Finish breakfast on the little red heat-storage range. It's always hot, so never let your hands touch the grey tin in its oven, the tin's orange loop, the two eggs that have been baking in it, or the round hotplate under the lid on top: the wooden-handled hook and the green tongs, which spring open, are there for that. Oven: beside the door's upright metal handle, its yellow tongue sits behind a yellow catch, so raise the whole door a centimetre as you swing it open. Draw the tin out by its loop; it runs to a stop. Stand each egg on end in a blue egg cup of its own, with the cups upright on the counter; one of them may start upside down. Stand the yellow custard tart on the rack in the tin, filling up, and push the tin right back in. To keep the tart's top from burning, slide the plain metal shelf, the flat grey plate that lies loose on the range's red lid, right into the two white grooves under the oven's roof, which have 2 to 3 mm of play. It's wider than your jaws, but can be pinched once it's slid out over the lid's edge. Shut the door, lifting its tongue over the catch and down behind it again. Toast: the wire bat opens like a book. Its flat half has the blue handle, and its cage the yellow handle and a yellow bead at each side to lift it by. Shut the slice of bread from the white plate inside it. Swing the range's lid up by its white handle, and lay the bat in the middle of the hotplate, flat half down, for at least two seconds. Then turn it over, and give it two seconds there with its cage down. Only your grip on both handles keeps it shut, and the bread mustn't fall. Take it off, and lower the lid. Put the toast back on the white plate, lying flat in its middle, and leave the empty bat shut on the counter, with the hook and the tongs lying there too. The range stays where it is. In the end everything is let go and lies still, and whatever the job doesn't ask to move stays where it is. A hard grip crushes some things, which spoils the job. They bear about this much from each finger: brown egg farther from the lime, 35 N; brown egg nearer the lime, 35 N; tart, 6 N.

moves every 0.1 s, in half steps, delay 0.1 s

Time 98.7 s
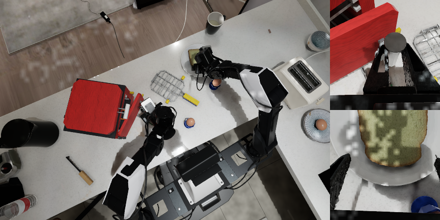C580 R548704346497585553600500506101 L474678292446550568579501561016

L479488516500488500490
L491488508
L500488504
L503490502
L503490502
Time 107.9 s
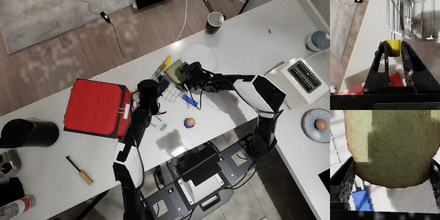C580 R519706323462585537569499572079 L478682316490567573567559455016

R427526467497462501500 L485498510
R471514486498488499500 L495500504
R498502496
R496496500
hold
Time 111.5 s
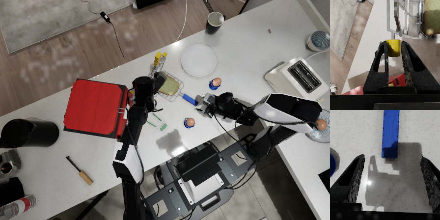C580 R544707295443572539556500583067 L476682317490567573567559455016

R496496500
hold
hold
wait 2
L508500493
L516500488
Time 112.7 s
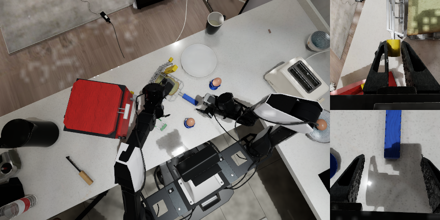C580 R544707295442572539555500583067 L487686310489567573567559456016

L558552459
L550560464
L546566469
L536574477
L530582480
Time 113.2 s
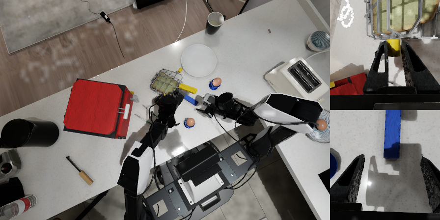C580 R544707295442572539555500583067 L498700303490567574567559455016

L518566485
L510548490
L506532494
L504528498
L504522498
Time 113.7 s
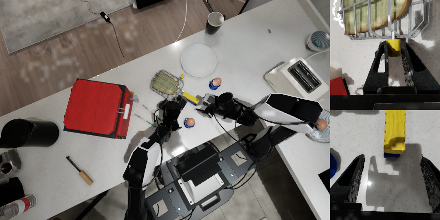C580 R544707295442572539555500583067 L501712301490567573567559455016

L503516499
L503508499500500500514
L501502498500502500514
L501502498500502500509
hold
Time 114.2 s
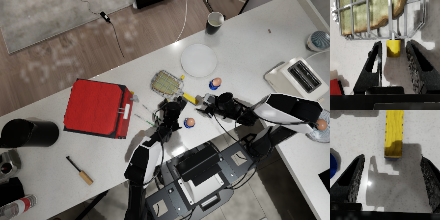C580 R544707295442572539555500583067 L501714301490567573567559455029

hold
hold
hold
L502480485
L503460470
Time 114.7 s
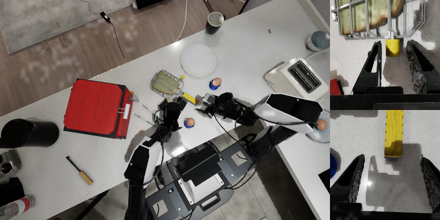C580 R544707295442572539555500583067 L501714300490568573567559454029

L501442462
L505438459
L479432451510510499500
L455422446519518499500
L433416436525514501506
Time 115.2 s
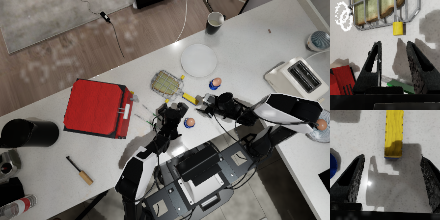C580 R544707295442572539555500583067 L498699289496563578563562453029

L424418431528510504506
L428428424530506508500
L427432422533502507500
L427434422532496509500
L423434421532490509500
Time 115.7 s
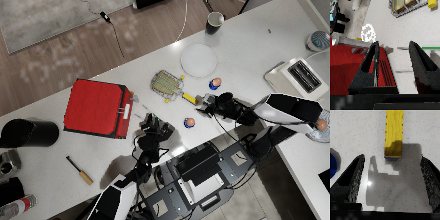C580 R544707295442572539555500583067 L481681273497539592557576469035

L419432433531488511500
L414432441531484515500
L411428482524488523500
L412430517515494530500
L440452521508496518500
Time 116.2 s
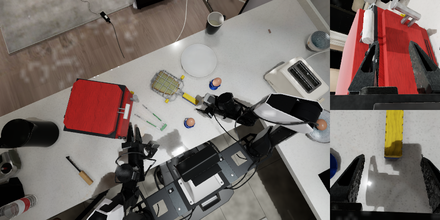C580 R544707295442572539555500583067 L461664265486517598543590490035

L472478509504494505500
L496498502
hold
hold
hold
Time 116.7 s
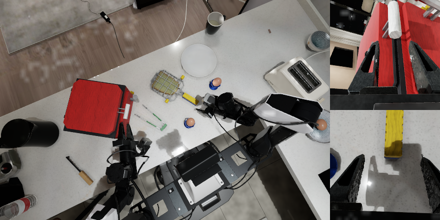C580 R544707295442572539555500583067 L457661266483515597542591493035

R486516513505500507484 L501504519
R470530524510500515484 L500506539
R469552522506500510491 L499506541
R477562517501500505500 L497506533
R479548516502500504500 L497504526
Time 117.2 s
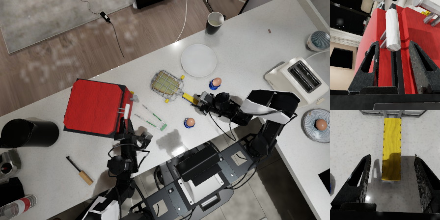C580 R536710301434560545556500583051 L458662272484515597542591493035

R486542513 L495502525
R488532509 L497502514500502500474
R486522513 L497500505500502500474
R491514508500500500460 L497500501500500500485
R498510503500500500460 L497500501500498500492
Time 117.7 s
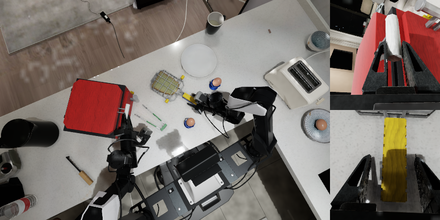C580 R533717303434560545556500583037 L457663275485515598541591492017

R502506501500500500463 L497498501500498500492
R504504500498500499476 L497498501501500498492
R504504500498500499476
R504504500498500499476
R504504500
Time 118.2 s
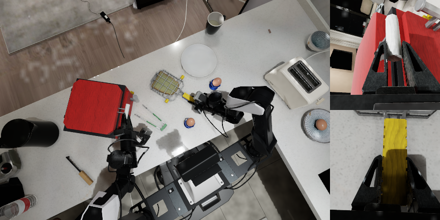C580 R532717303433560544556500583025 L457663275485515598542591492017

R504504500
R502504501
hold
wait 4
R502476501 L500492500
R503452502 L500486500499500497490
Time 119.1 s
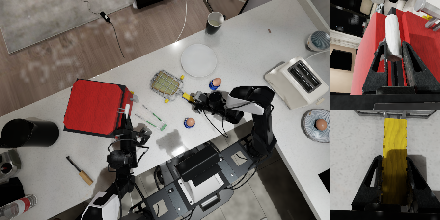C580 R532716303434560544555500583025 L457663275485516598542590492017

R500416496502498501490 L499464502500504488490
R493388492504496505490 L499440502504506481490
R482362487506494510490 L492400502508508474490
R473344487510492515490 L484368504513510469490
R471336486509492517490 L468350507520510465490
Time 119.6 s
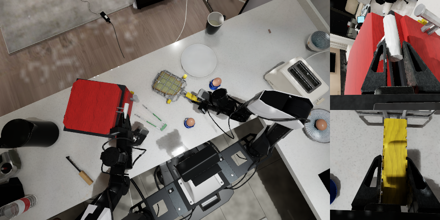C580 R535699300437566541554499584025 L457656276494526596558579482019

R470336480507490516490 L456342509523508467490
R467334477507490516490 L437338513525504468490
R465332473507488516490 L422336515529500470490
R459334467505488515490 L407346518529496473490
R454336464505488515490 L401366520525496473490
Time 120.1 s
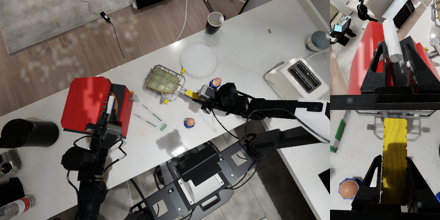C580 R529669294434565537548499588025 L447630277512519597581556479019

R442342456504484516490 L401394520519496474490
R438348451503482515490 L404416519516498477490
R421366445501480514490 L406434520514498480490
R408382440499478513490 L408446519514498480490
R390426439500474512490 L412458521511498481490
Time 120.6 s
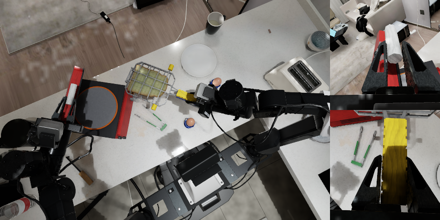C580 R515639284427561530536499593025 L427611280517506598593533482017

R378466439499472511490 L415466520509498480490
R382524456498474508490 L415476520509500480490
R393562469499474506490 L416482521509500480490
R411582491501482505490 L427492518509498484490
R424584507501488505490 L440500516507498488490
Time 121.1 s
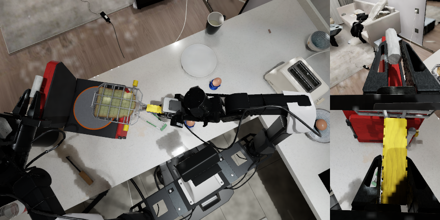C580 R489648275420559513516500599025 L409604283518497598597514483016

R420556512499492506490 L460506514505498491490
R411530511499498506490 L470508513
R399510511499500509490 L484510512
R398508509501498510490 L490510510
R435500502500498507490 L497512510
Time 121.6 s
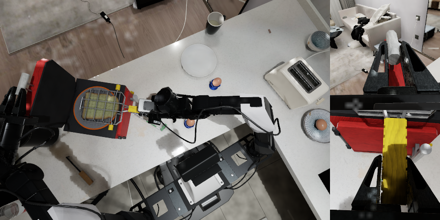C580 R469661278420559511513500599025 L404603284517494598598511484016

R471490498 L497512510
R493474496500500507490 L497512510
R496464500501500510490 L495512509
R496466500499500509490 L496512507
R497468501499500509490 L496510507
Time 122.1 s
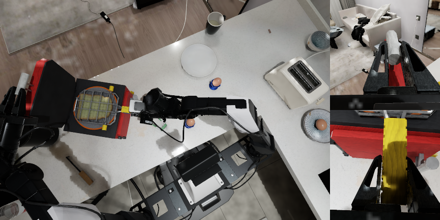C580 R465663279420559511513500599025 L404603284517494598598511484016

R499478497500500507490 L496508507
R500490496 L496510507
R500502496 L496512507
R499506497 L496510507
R499504497 L496508507
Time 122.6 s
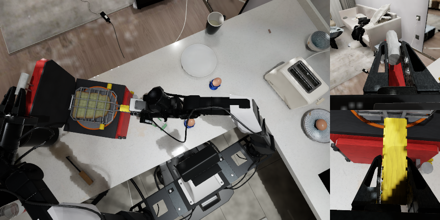C580 R465659279418556511513500599025 L404603284517494598598512484016

R501504498 L496510507
L496512507
L496512507
L496510507
L496508507
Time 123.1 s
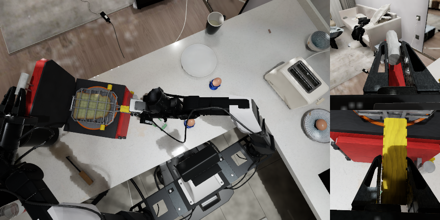C580 R465660278418556511513500599025 L404603284517494598598512484016

L496510507
L496512507
L496510507
L496508507
L496510507
L496512507
R491510499499500495490 L496512507
R484518500499500490490 L496510507
R482526499501500491490 L496508507
R488532498 L496508507
R495522497 L496512507
R499510502 L496512507
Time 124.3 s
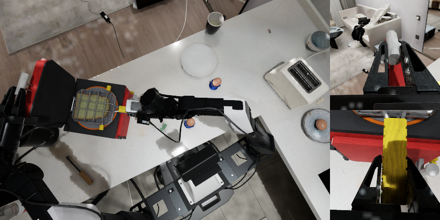C580 R463664278421560511513500599025 L404603284517494598598512484016

R499504502500500500540 L496510507
R501504503500500500540 L496508507
R502508501499500497535 L496510507
R504516498499500495514 L496512507
R502520497 L496512507
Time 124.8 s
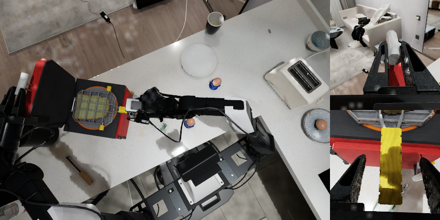C580 R462662279419558511514500599065 L404603284517494598598512484016

R503514499 L496508507
R502508501 L496508507
R501506498 L496510507
R504508500506496506500 L496510507
R509510501512492511500 L496512507
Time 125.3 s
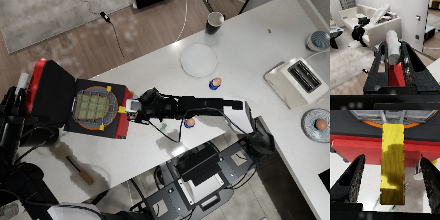C580 R462664278419558511513499599065 L404603284517494598598512484016

R515506502527486522500 L496512507
R516490504541482533500 L496510507
R519490504550480533500 L496508507
R519494504555480534500 L496510507
R513494505562484533500 L496512507
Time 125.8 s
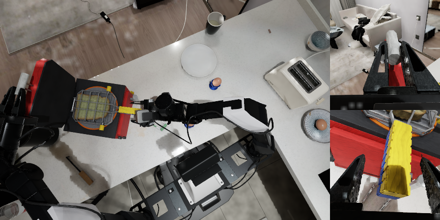C580 R464663277406531512500464593065 L404603284517494598598512484016

R509496505565488531500 L496512507
R503498502570490531500 L496510507
R502508501573494530500 L496508507
R496516502572496511500 L496508507
R492518502572500495500 L496510507
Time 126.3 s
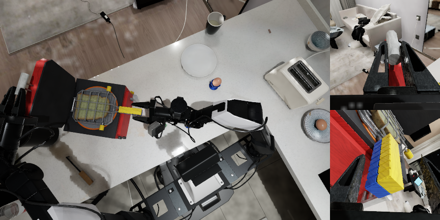C580 R465662277401500513507415552065 L404603284517494598598512484016

R491502504571500492500 L496512507
R488496505571500492500 L496512507
R491494504553500496500 L496510507
R494498503534500497500 L496510507
R496496502516500500500 L496510507
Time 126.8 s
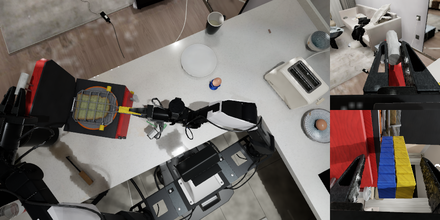C580 R463664277401500512500400502065 L403603284517494598598512484016

R496494502 L496510507
R498496503 L496510507
R499496502 L496512507
R501494503 L496512507
R501494503 L496510507
R501496503 L496508507
R499496502 L496510507
L496512507
L496512507
L496510507
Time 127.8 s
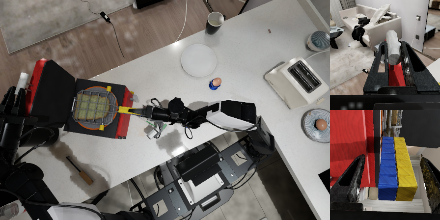C580 R463663277401500512500400500065 L403603284517494598598512484016

L496510507
L496508507
R497498505 L496510507
R494494510 L496512507
R495496509501500498460 L496512507
R498500503501500498460 L496510507
R499502497500500500460 L496510507
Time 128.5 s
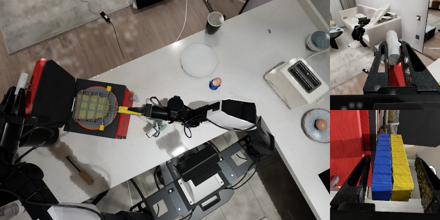C580 R462663279401500512500400500032 L403603284517494598598512484016

R500500500500500500468 L496510507
R501500498500500500469 L496510507
R501500498500500500469 L496510507
R500502500500500500469 L496510507
R504484498 L496510507
R509468496 L496510507
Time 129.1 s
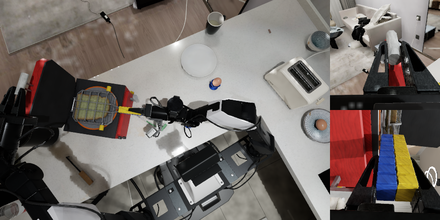C580 R462663279401500512500400500032 L403603284517494598598512484016

R513452498 L496512507
R514446496 L496512507
R515438495480500507490 L496510507
R515430497461500512490 L496510507
R520412498435502516490 L496510507
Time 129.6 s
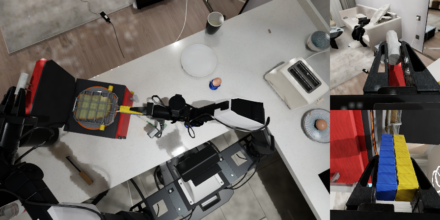C580 R465657278401505512497401516032 L403603284517494598598512484016

R524398498416502519490 L496512507
R527392497409502522490 L496512507
R526394499411504523490 L496510507
R522412499410504520490 L496508507
R518424497410502520490 L496510507
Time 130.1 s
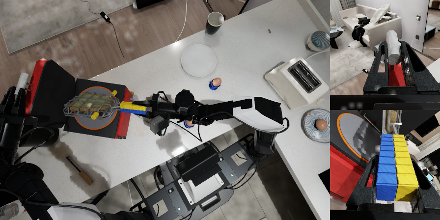C580 R470641278401505513508446583032 L403603284517494598598512484016

R516438493408502519490 L496512507
R514444492408502519490 L496512507
R506466497410502520490 L496510507
R500484504410502520490 L498510508
R493506508409502517490 L496510507
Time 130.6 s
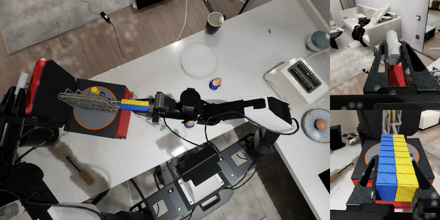C580 R472635278401503513513529595032 L403603284517494598598512484016

R488524505409500515490 L496510507
R484540504409502515490 L496510507
R482546503408502516490 L496510507
R479556504409500515490 L496510507
R476564505410500516490 L496512507
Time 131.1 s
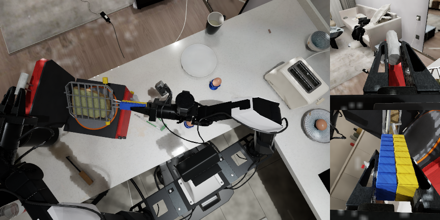C580 R468647279401503512508592538032 L403603284517494598598512484016

R481554505429502512490 L496512507
R485542503448500510490 L496512507
R487526502475500507490 L497510505
R489518503496500507490 L499510506
R493514505 L496510507
